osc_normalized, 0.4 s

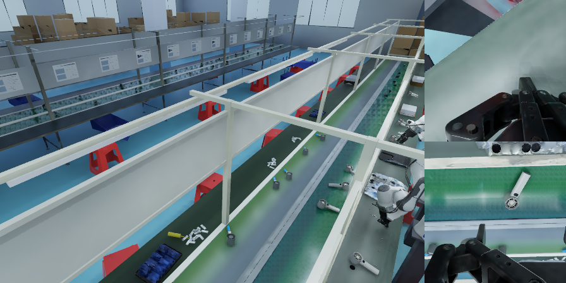R 345 -273 393, 45 1 -89, 2 100 2, 88. L 229 332 24, -30 -14 -94, 52 81 -28, 2. Camera 415 2119 1449, 54 -68 -49, -78 -62 0

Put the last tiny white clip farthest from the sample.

[0.000, 0.000, 0.000, 0.000, 0.000, 0.000, -1.00, -0.002, -0.001, -0.003, 0.000, 0.000, 0.000, 1.00]
